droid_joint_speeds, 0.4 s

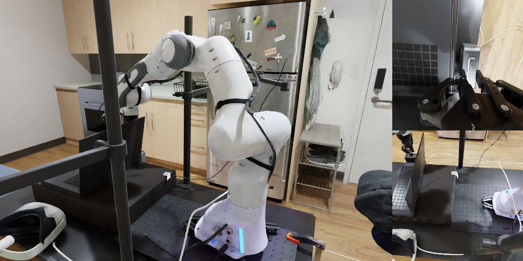R joints 151 37 9 -91 -6 127 160, 651 -260 136, 1 0 -100, 2 -100 0, 27. Camera -149 623 574, 43 -85 -30, -89 -45 0

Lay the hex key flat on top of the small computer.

[0.00, -0.13, 0.01, 0.14, 0.03, -0.27, -0.01, 0.70]
